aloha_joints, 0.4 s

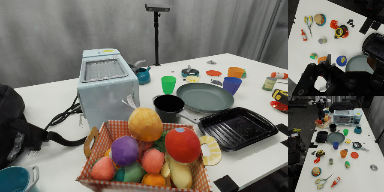R joints -7 -3 0 -119 -20 110 -6, 497 -137 373, -14 -31 -94, -17 94 -29, 88. Camera 398 512 386, 68 -52 -52, -62 -78 -4
[-0.114, -0.051, -0.007, -2.078, -0.358, 1.915, -0.113, 1.00]

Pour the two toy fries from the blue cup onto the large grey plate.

[-0.094, 0.193, 0.012, -1.932, -0.436, 1.946, -0.207, 1.00]
